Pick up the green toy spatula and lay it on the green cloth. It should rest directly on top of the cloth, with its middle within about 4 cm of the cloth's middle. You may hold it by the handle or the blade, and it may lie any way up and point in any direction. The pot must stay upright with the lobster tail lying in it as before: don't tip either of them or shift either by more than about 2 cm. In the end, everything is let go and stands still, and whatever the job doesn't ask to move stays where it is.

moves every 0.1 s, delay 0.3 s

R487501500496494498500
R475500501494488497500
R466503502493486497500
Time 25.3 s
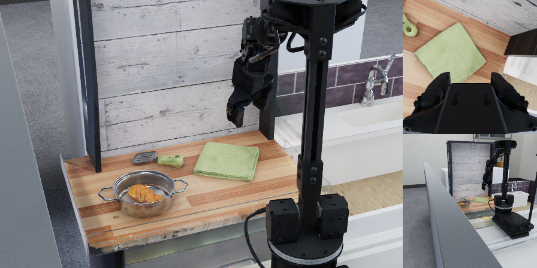C529 R519621483494594533423517438050

R462504501493487497500
R469504501495490497500
R470505501495490498500
R467508501494489498500
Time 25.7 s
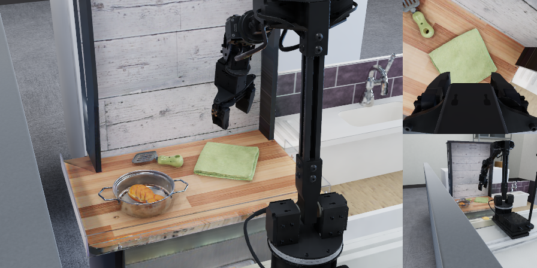C529 R509623483494597522435513425050

R471507501495490498500
R473510500495491498500
R477511501495491498500
R479512502496492498500
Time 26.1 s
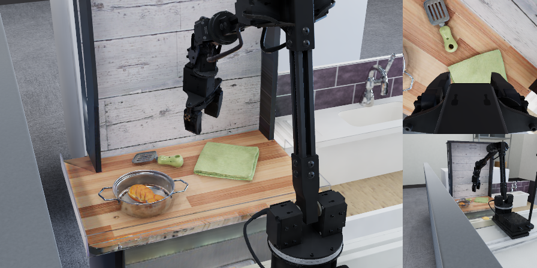C529 R497626482496599513447509416050

R483510501497494498500
R490504501498496499500
R494504501498496499500
R496506502498495499500
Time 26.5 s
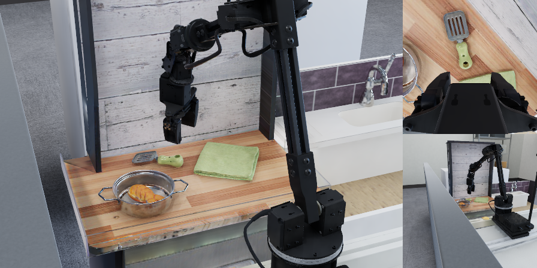C529 R489630482498600507456505410050

R496508501498495499500
R496507501498496500500
R496506502498497500500
R496505502498497500500
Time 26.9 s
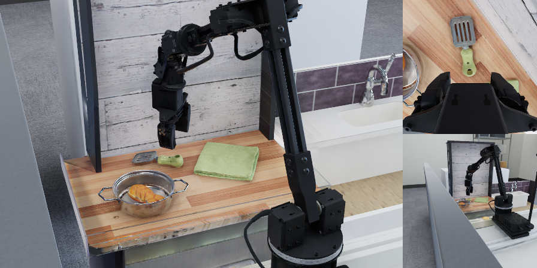C529 R487633482499600504462503408050

R496505501498496499500
R497504501498497500500
R497501501
R499498502
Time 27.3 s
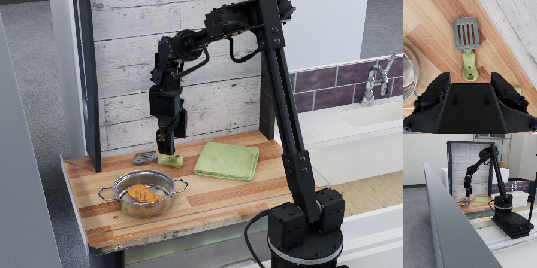C529 R486636482501600501467501406050

R498498502
R499498502
R499499501
hold
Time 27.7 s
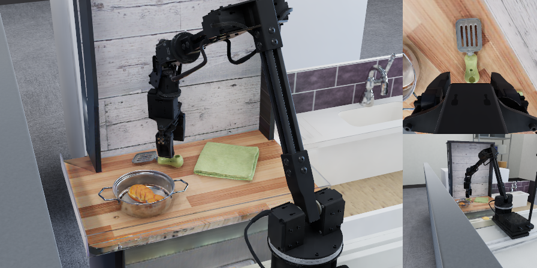C529 R486637482501600500469501405050

hold
hold
R499512500
R498525500
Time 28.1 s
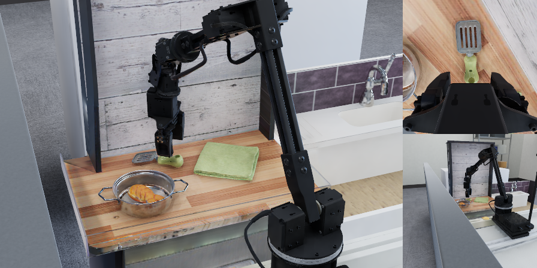C529 R485636482501600500469501405050

R499525500
R500519499
R499510499500500500460
R500504499500500500460
R499501499501500500465
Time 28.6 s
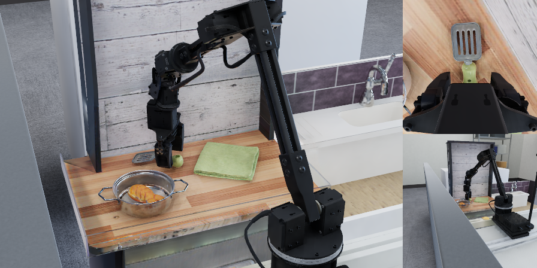C529 R485644483501600500468500405050

R499501500501500500479
R499501500501500500479
R499501499501500500479
R500491499
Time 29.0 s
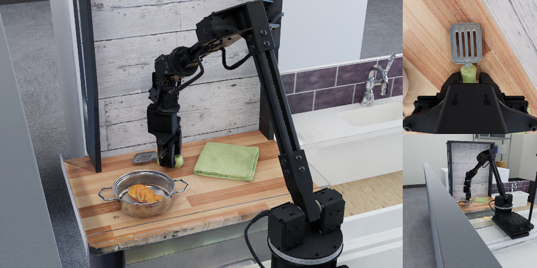C529 R485645483501600500468500405022

R499482499
R499473500
R500465501
R499476503
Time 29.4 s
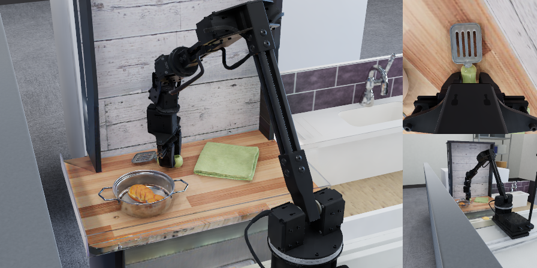C529 R485644482501600499469500405022

R499489503
R500496501
R501497501
R501497501
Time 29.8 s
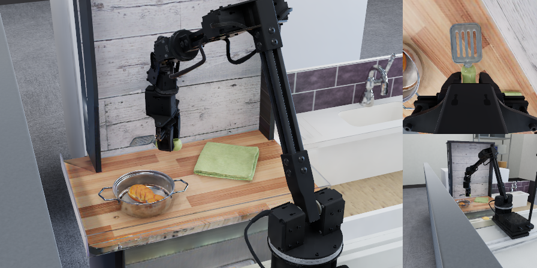C529 R485635482500600500469500405022

R501498501
R501498501
hold
hold
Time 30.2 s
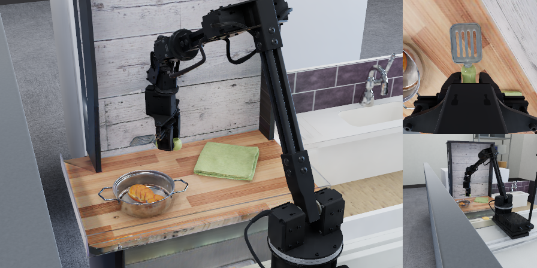C529 R485635482501600500469500405022

R513497500
R526495501
R533495501
R539498502
R531500502
R530502502
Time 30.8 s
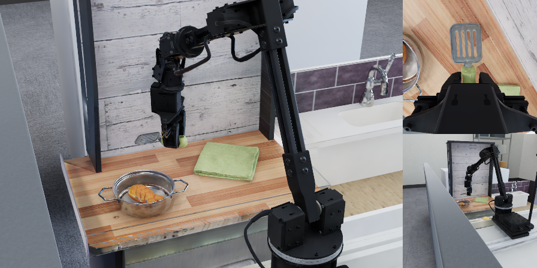C529 R491633482501600499470500405022

R534504502
R530504501
R524508501
R519511501
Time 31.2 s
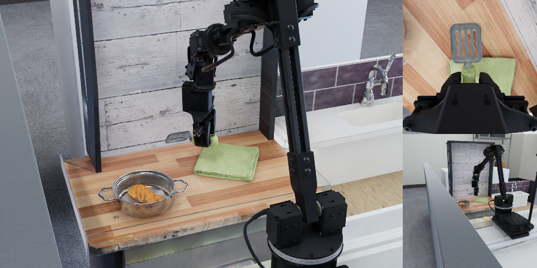C529 R504634482502600499471500404022

R517512500
R514511500
R511509500
R506508499
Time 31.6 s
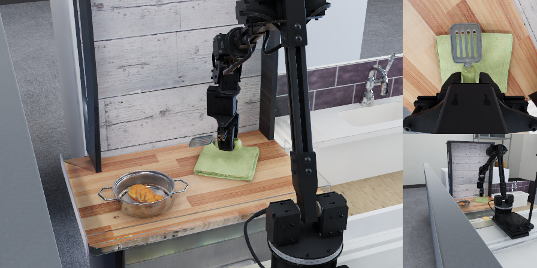C529 R513636483502600501470501405022

R503508500
R502510500
R503511499
R503511499
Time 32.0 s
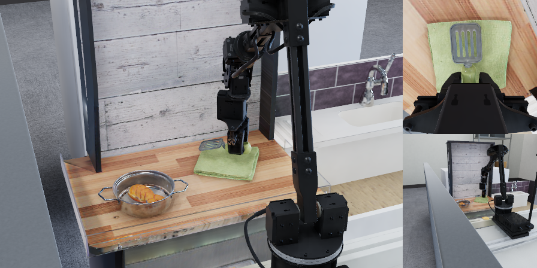C529 R516638483502600501470501405022

R502510499
R502509499
R502506499
R500504499
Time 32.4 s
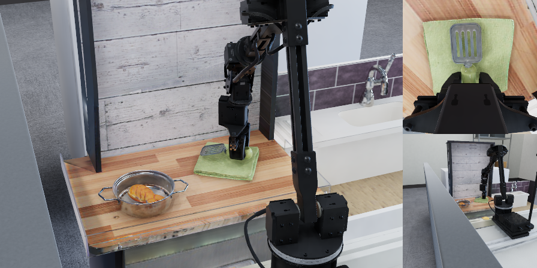C529 R516642483502600501470501405022

R500503499
R501503499
R500503499
R500503500
R501503499
hold
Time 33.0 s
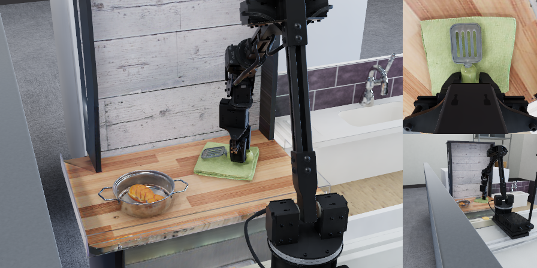C529 R517642483501600501470501405022

hold
hold
hold
R499500500500500500519
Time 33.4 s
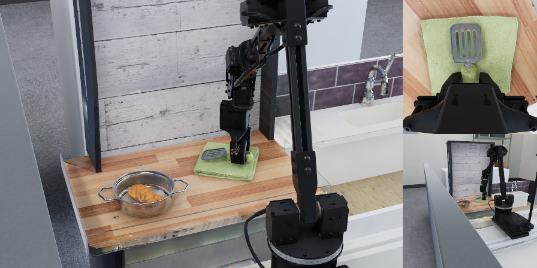C529 R517643483501600500470501405022

R499500500499500500519
R500500500499500500515
hold
hold
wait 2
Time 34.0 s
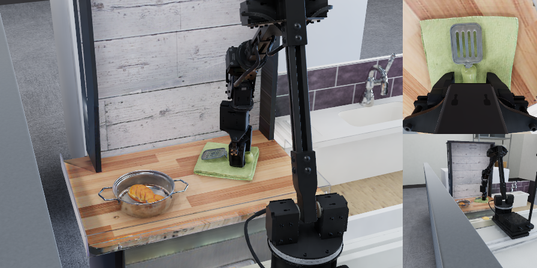C529 R517643483501600500470500405039

R500486498
R501473498
R502460496
R503452494
R503468497
R502487501
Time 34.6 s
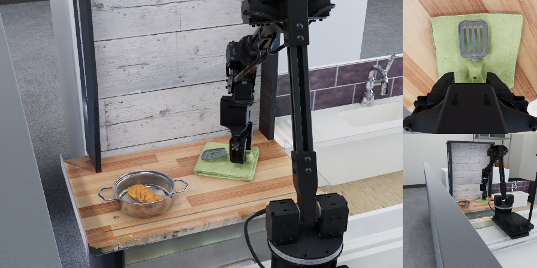C529 R517636480501600496470497405039

R501497501
hold
hold
hold
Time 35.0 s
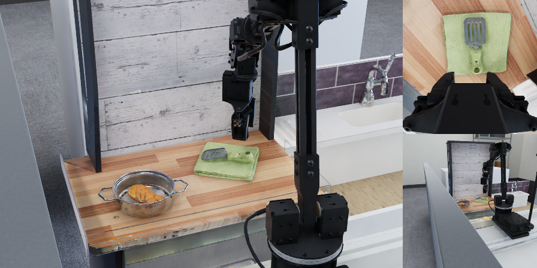C529 R517628480500600499470499405039

hold
hold
hold
hold
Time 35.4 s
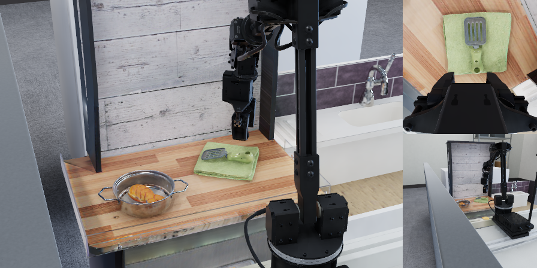C529 R517628480500600499470499405039

hold
hold
hold
hold
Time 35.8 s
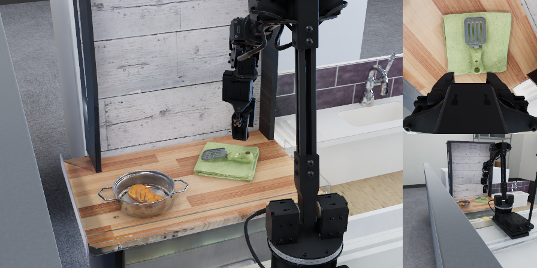C529 R517628480500600499470499405039

hold
hold
hold
hold
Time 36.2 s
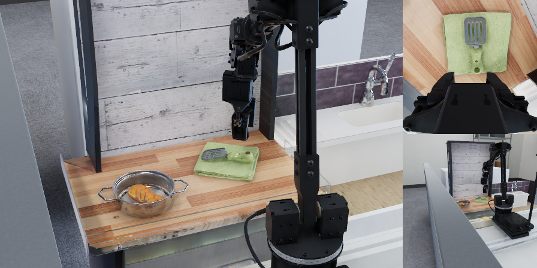C529 R517628480500600499470499405039

done
